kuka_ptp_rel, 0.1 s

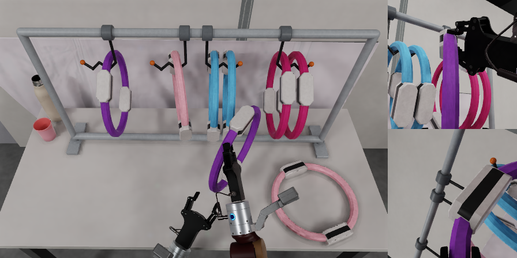R joints -8 6 -23 -121 63 -14 0, 462 -89 341, 88 15 44, 47 -33 -82, 23. L joints 10 13 34 -95 -6 -43 -1, 385 -33 192, 70 -50 50, -58 -81 0, 55. Camera 1 1 1008, 62 -1 -79, -2 -100 -1

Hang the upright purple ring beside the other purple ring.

R: PTP_REL {A1 0.09, A2 -0.02, A3 0.00, A4 0.07, A5 0.01, A6 0.02, A7 -0.03}
R: GRIP(0.0)
L: GRIP(56.2)
